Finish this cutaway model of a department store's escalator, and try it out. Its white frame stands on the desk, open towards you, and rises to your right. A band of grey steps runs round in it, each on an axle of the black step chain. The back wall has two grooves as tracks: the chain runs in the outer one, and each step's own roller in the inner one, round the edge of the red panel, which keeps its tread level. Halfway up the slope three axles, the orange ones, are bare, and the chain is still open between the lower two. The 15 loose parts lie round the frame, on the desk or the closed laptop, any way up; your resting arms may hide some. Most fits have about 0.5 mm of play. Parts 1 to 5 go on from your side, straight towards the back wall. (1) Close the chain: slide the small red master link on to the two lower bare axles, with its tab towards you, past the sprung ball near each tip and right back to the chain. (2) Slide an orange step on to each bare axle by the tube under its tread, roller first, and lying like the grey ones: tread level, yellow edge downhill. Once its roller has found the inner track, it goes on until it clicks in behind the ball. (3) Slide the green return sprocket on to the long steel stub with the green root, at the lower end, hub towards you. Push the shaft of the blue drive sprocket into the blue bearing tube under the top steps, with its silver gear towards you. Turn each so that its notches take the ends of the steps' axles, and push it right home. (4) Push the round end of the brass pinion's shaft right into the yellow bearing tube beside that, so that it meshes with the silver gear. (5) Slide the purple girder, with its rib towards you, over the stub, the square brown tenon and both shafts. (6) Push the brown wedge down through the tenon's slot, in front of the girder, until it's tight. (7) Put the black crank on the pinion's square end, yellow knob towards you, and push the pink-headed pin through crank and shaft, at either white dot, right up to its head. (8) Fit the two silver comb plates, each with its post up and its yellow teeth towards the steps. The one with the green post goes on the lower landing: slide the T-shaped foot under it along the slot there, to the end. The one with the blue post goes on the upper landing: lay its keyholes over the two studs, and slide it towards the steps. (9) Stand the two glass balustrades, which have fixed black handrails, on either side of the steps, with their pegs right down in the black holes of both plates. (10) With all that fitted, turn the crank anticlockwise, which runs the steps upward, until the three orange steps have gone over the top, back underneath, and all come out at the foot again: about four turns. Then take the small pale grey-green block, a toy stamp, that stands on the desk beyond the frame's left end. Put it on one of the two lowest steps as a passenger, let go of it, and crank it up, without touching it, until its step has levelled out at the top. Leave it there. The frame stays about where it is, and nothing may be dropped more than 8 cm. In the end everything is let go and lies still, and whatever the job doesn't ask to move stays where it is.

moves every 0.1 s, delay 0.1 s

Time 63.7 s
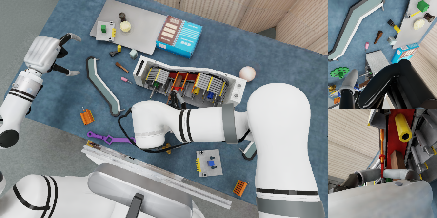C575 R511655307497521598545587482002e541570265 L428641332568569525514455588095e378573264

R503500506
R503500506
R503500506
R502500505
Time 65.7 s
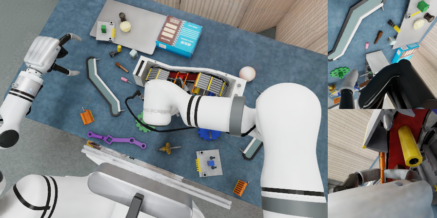C575 R515655317498521598545587482002e544570264 L428641332568569525514455588095e378573264

R503500506
R503500505
R502500504
R501500503
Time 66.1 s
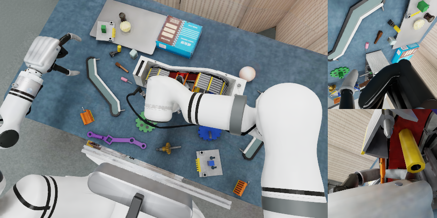C575 R516655319497521598545587482002e544570264 L428641332568569525514455588095e378573264

R501500503
R501500502
R501500502
R500500500
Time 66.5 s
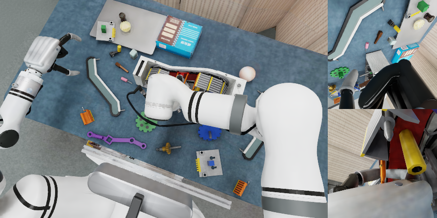C575 R516655320498522598545587482002e544570264 L428641332568569525514455588095e378573264

hold
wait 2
R500500500500500500519
R500500500500500500519
R500500500500500500510
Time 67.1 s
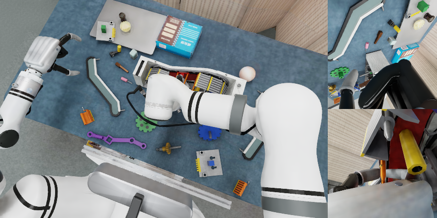C575 R516654320498521598545587482012e544570264 L428641332568569525514455588095e378573264

hold
hold
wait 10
R497500491
R495499482
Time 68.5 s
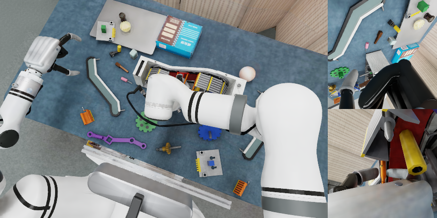C575 R516655319499521598545587482013e544570264 L428641332568569525514455588095e378573264

R497497472497498500511
R501494467495497499511
R504494475496498499507
R510492478494496499500
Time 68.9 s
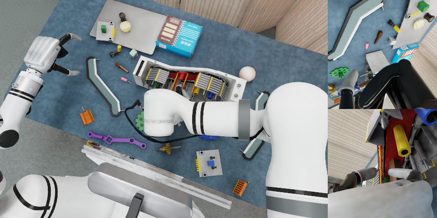C575 R515653307496527596546586478020e548568264 L428641332568569525514455588095e378573264

R517489475491495499500
R521489473490495499500
R521490474489495499500
R522491473488494499500
